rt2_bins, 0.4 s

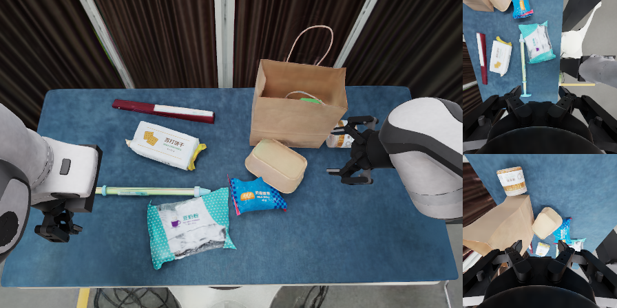R 470 -249 221, 30 52 -80, -95 15 -26, 80. L 328 252 316, 0 2 -100, -100 1 0, 85. Camera 190 -12 869, 39 -1 -92, 0 -100 1

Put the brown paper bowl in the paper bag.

0 120 135 97 135 85 165 14 128 128 128 128 128 128 0
